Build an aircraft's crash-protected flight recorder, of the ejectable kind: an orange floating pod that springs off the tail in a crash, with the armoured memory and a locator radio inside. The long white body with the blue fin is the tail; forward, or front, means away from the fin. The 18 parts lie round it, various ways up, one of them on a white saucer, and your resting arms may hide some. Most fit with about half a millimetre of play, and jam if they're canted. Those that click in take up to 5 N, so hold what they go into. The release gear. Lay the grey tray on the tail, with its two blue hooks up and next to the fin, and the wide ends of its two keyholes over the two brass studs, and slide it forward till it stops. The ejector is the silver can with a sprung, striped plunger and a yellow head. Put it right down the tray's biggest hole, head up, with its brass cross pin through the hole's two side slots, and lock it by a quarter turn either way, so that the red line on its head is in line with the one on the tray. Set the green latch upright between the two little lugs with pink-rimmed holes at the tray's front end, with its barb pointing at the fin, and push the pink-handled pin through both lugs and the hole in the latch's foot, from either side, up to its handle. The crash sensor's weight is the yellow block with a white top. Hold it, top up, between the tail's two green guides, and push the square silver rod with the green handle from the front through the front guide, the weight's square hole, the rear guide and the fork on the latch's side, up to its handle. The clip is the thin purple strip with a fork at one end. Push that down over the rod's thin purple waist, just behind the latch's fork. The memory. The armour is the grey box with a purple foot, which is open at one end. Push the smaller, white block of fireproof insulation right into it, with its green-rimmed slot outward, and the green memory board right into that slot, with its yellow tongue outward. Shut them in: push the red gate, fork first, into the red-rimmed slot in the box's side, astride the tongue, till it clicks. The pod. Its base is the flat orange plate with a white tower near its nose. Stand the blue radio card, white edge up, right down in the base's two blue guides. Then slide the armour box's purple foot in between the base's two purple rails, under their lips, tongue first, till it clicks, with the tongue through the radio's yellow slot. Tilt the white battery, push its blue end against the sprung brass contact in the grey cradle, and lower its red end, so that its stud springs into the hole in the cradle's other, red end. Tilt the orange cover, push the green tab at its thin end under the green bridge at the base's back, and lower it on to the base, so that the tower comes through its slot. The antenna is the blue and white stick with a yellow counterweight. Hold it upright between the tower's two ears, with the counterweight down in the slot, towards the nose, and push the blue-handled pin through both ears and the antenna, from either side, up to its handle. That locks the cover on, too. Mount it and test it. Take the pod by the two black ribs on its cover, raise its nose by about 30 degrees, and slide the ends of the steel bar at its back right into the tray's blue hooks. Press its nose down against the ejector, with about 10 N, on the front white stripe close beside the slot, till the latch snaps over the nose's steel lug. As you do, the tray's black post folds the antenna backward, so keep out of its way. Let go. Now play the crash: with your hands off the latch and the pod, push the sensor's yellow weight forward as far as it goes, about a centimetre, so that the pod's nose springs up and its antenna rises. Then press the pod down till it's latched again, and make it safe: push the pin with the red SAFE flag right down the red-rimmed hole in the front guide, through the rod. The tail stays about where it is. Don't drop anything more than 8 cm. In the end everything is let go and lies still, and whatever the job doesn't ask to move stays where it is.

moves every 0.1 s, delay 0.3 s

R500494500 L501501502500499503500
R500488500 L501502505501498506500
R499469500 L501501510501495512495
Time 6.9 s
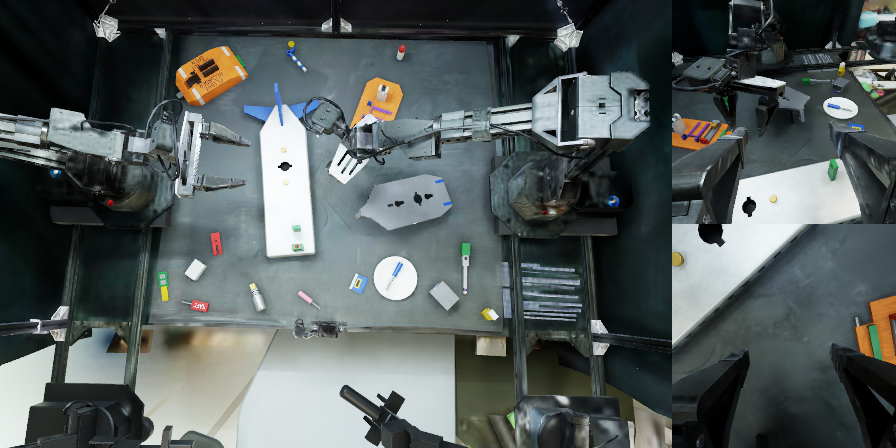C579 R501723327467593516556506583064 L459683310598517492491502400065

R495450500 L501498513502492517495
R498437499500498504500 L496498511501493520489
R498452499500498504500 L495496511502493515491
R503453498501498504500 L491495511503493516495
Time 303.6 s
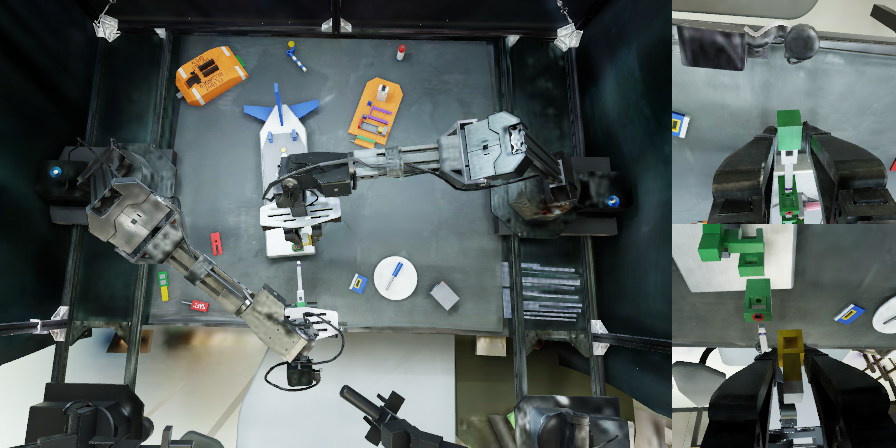C579 R482715278506592462600497509018 L479728245497598521400498493018

R493488504500501505490 L500488501
R493486505500501505490 L501488501
R494485504500501504490 L501488501
R495485505500501504490 L500488500
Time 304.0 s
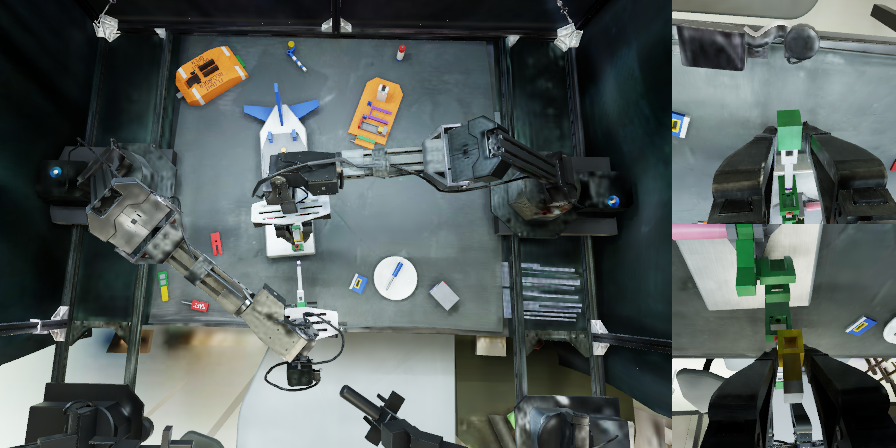C579 R479718279506592462600497509018 L479728245497598521400498493018

R495486504500501504490 L500488500
R495485503500501504490 L500488500
R495485504500501503490 L501488501
R495485503500501504490 L500488500
R495486503500501504490 L500491501
R495486504500501504490 L500493501
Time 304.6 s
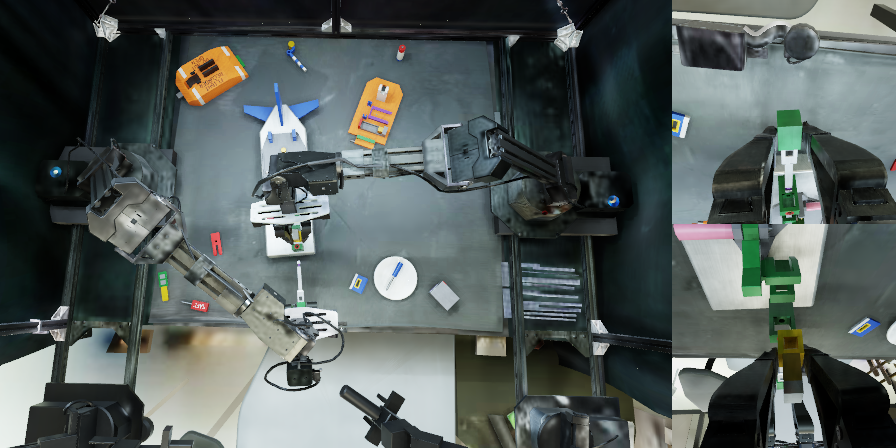C579 R478718280505593463600498509018 L479728245497598521400498493018

R496485504500501503490 L500493501
R496486504500501503490 L500493501
R496485504500501504490 L500495501
R495485504500501504490 L500498501
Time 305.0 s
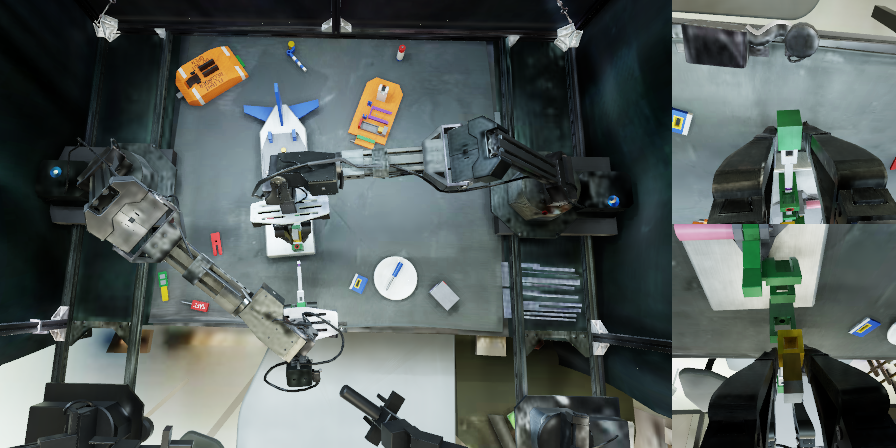C579 R478718280505593463600498509018 L479727245498598520400499493018

R495485504500501503490
R496485504500501503490
R495485504500501504490
R494485504500501504490
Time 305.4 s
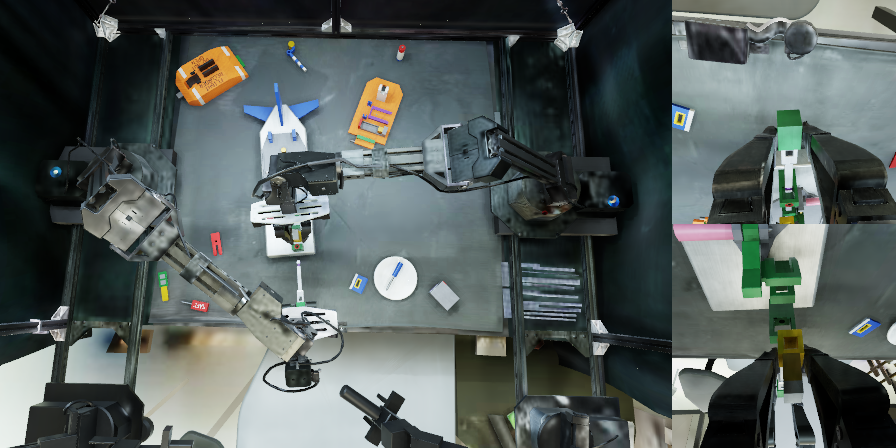C579 R478719280505593463600498509018 L479725245498598520400499493018

R494484504500501504490
R495485504500501504490
R494485504500501504490
R494484504500501504490
R494485504500501504490
R494485504500501504490
R494485504500501504490
R494485504500501504490
R494485504500501504490
R495486503500501504490
R497488503500501503490
R497488502
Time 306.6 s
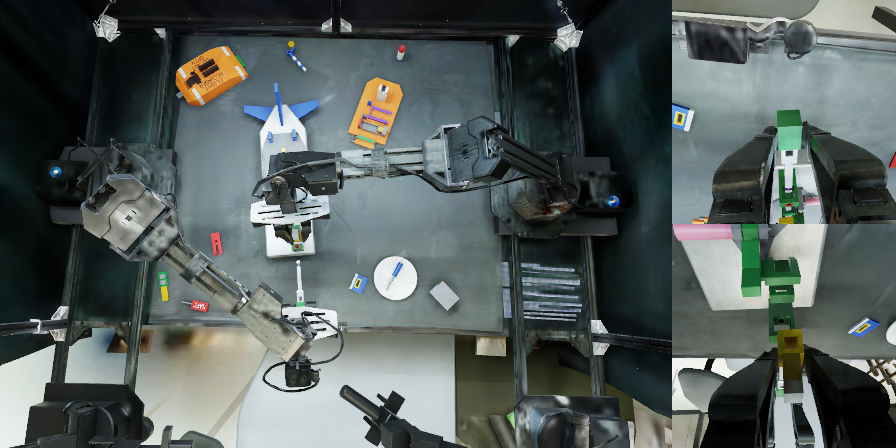C579 R478718280505593463600498509018 L479725245498598520400499493018

R497488502
R497488502
R498488502
R497488502
R497488502
R497488502
R497488502
R497491503500501503490 L500500502
R496494504500501503490 L500502503
R497494504500501503490 L501501504
R498497503 L501501504
R498499504499501503490 L501501504
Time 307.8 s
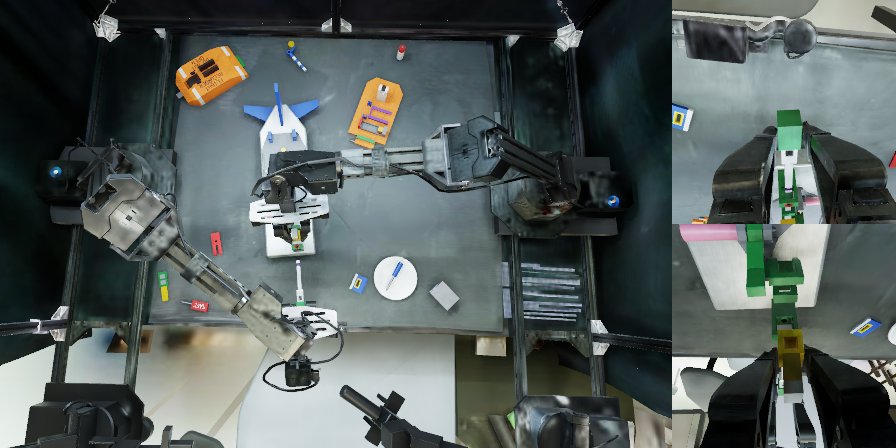C579 R477718280504593463600499508018 L479726246498598520400499493018

R499499503 L501501503
R499498504 L501501504
R499496504 L501501504
R499495503 L501500504
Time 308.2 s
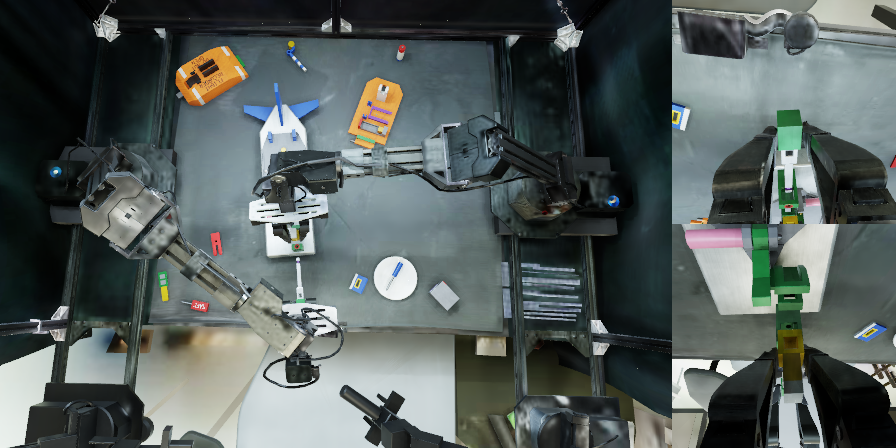C579 R477720280503593462600500508018 L479726247498598520400499493018

R499497502 L501500504500499500490
R499499501 L501501505
R499499502 L501501503
R500499501 L500500504
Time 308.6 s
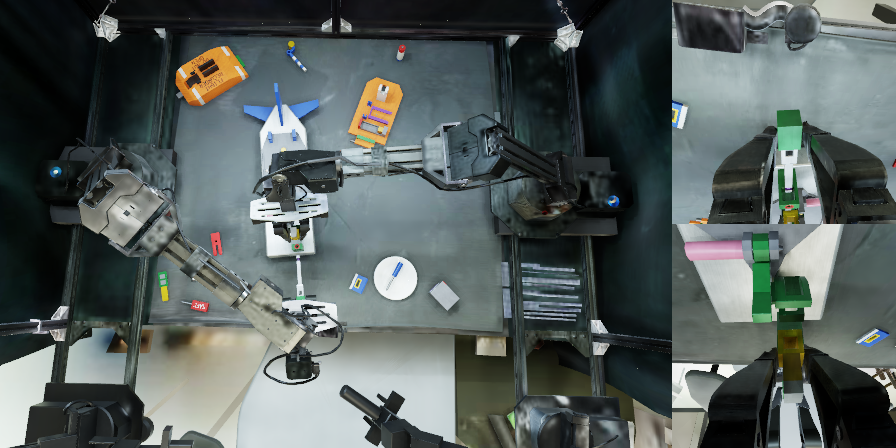C579 R477722281502593462600501507018 L479727248498598520400499493018

R500502501 L500500505
L500499505
R500503501 L501499505
R501505501 L501499505
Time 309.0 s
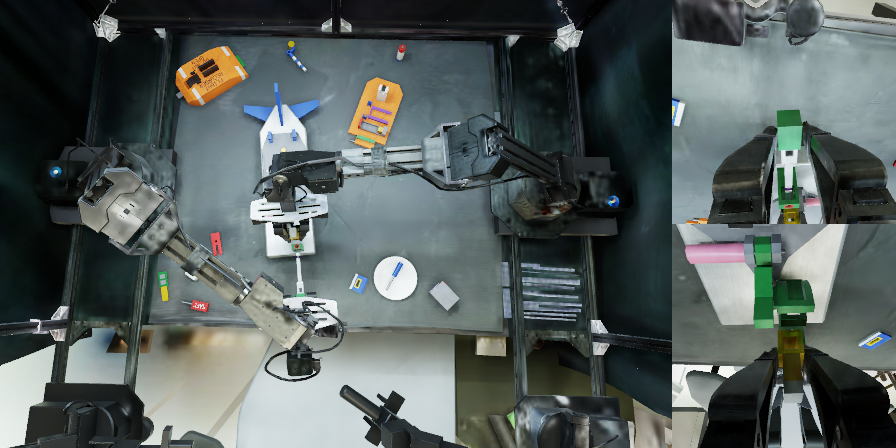C579 R476723281501593462600502507018 L479728250497598520400499492018

R501505501 L501500505
R501503501 L500499505
L500499506
R502501501 L501499507
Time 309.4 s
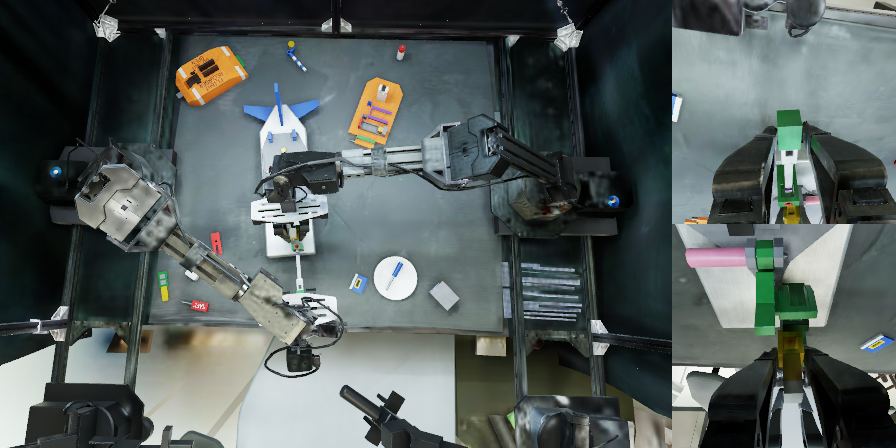C579 R476724281500593462600503507018 L479728252497598520400499492018

L501499507
L501500506
L501500503
hold
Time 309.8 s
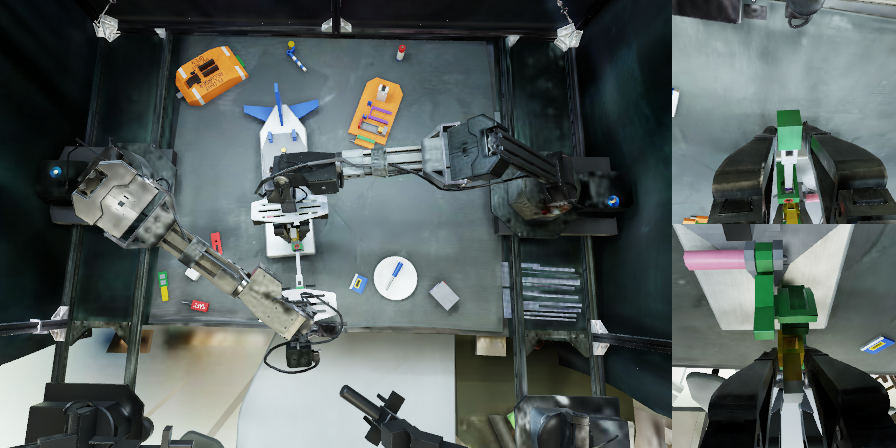C579 R476724281500593462600503507018 L479727254497598520400499492018

R500498501
R499498501
R500499501
R499498501
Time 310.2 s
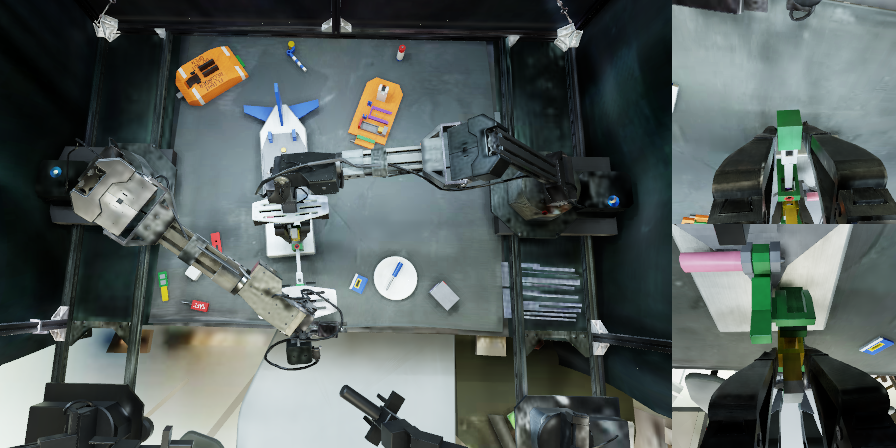C579 R477725281501593462600502507018 L479727255497598520400499492018

R499498501
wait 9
R500501500
R500503499
R501505499
R502507499
R503506499
R502504499
R503503499
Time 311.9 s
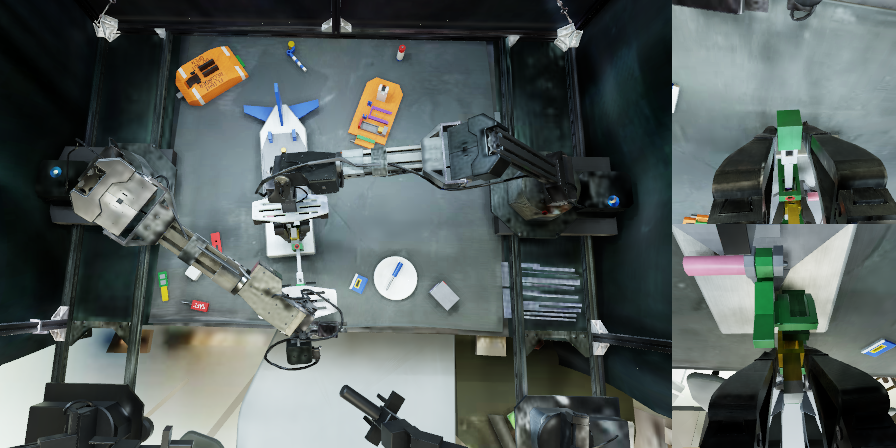C579 R476726281500592462600503507018 L479727255497598520400499492018

R502503499
R502502499
R502502499
R502502499
R502502499
R502502499
R502502499
R501501499
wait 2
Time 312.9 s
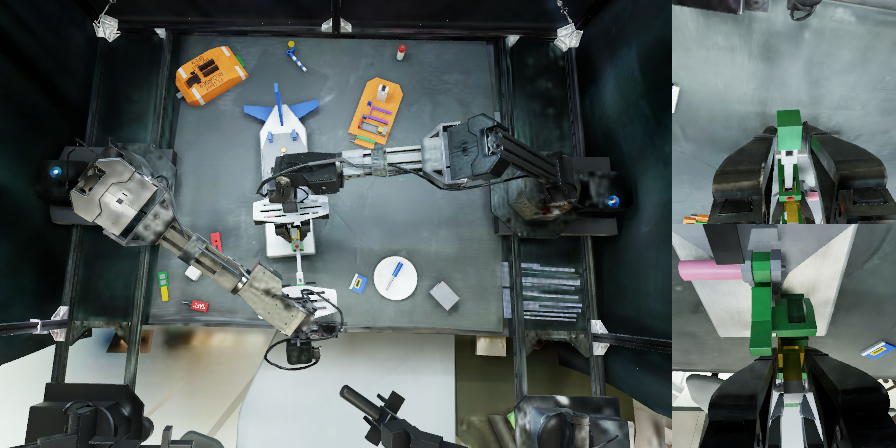C579 R476727281500592462600503507018 L479727255497598520400499492018

hold
R501502498
R502503497
R501502497
R500499498
R500498497
R500498497
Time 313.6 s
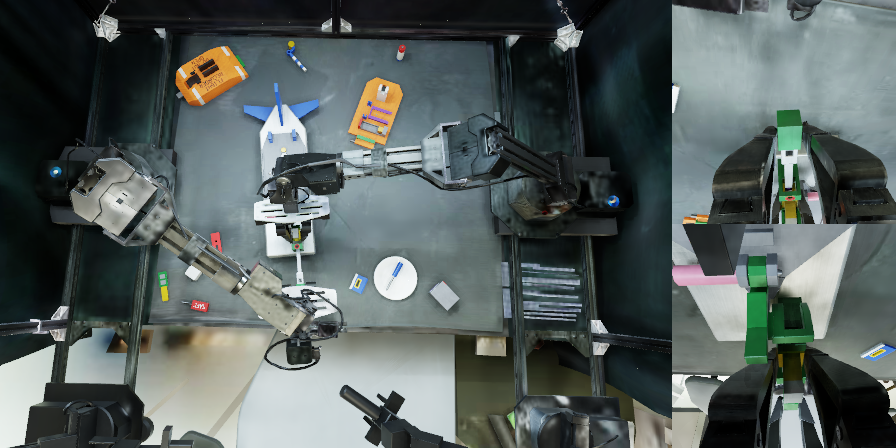C579 R477728282500592462600502507018 L479727255497598520400499492018

R500498497
R500498497
R500498498
R500498499
hold
hold
hold
R500498499
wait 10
L500500501
L500500502
hold
L500500502
L501499502
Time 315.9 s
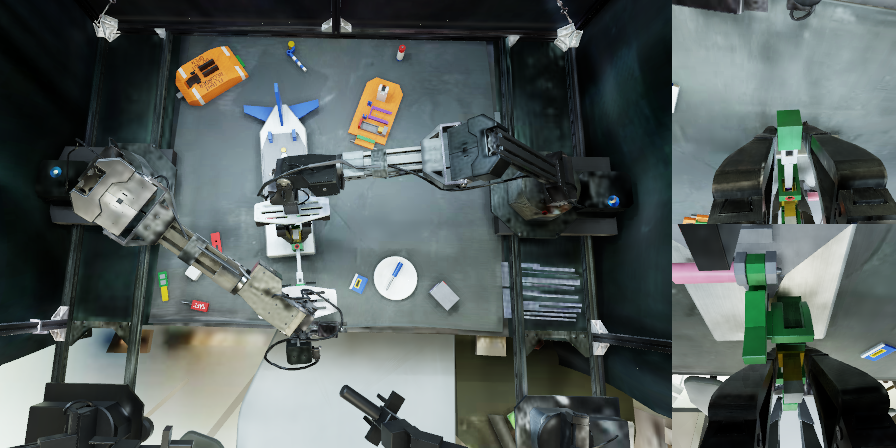C579 R477728281501592462600502507018 L479727255497598520400499492018

L501499502
L501500503
L501499503
L501500503
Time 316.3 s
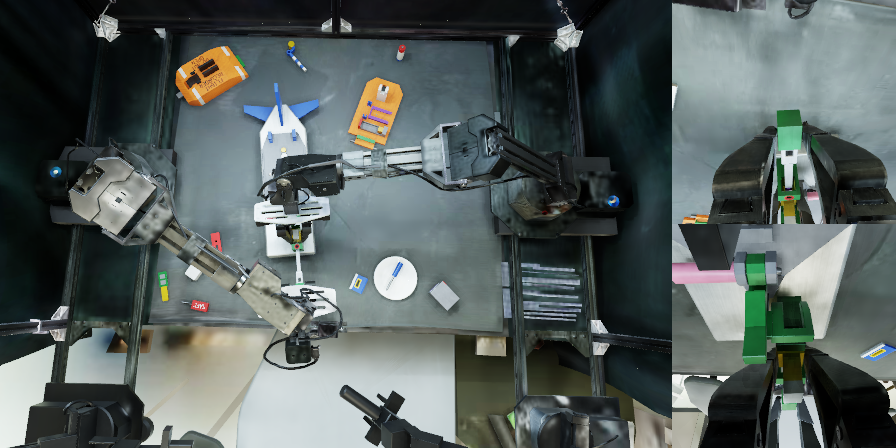C579 R477728281501592462600502507018 L478727255497598520400499492018

L501499503
L501500503
L500500503
L500500503
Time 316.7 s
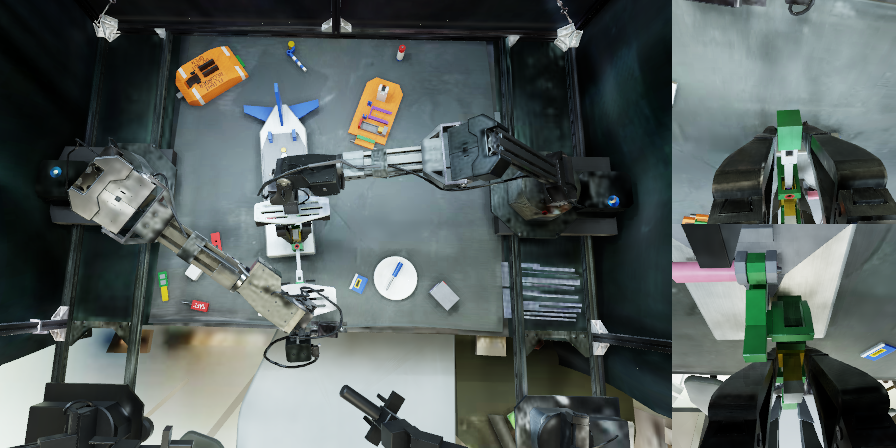C579 R477728281500592462600502507018 L478727256497598520400499492018

L501500503
L501500502
L501500502
L501500502
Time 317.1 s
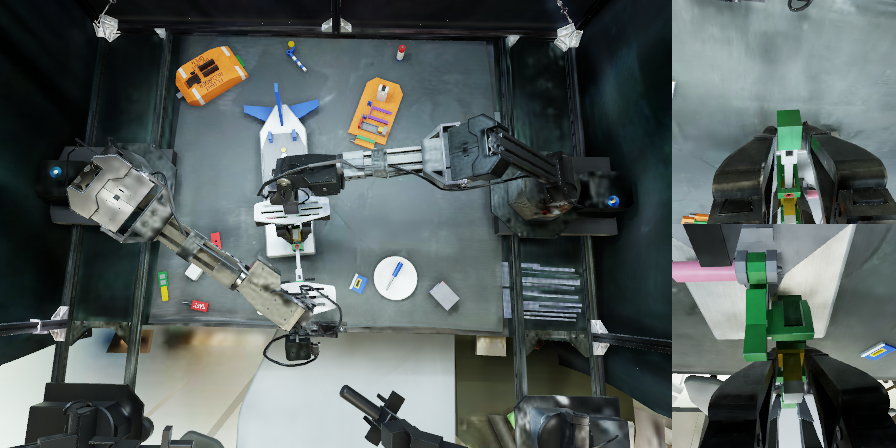C579 R477727281500592462600502507018 L478727257497598520400499492018

L501499502
L500500500
L500500500
hold
hold
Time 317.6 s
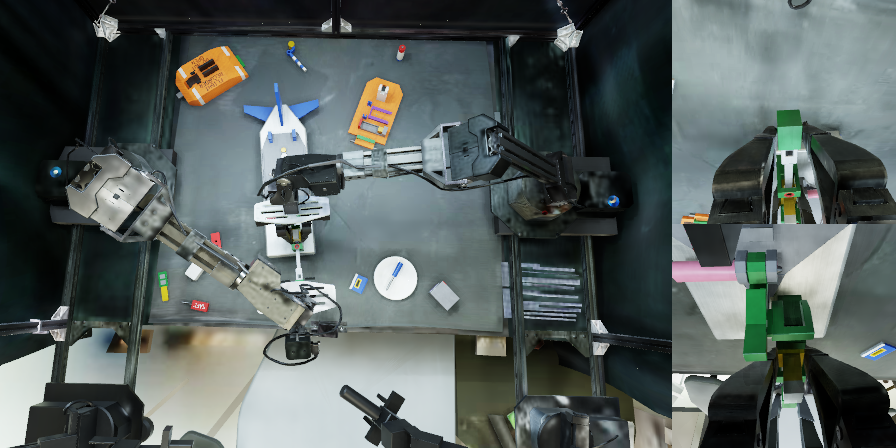C579 R477727281500592462600502507018 L478727257497598520400499492018

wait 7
L500501504501500500490
L500501508502500500490
L500500508
L501499509
L501499510
L501499511
L500499506
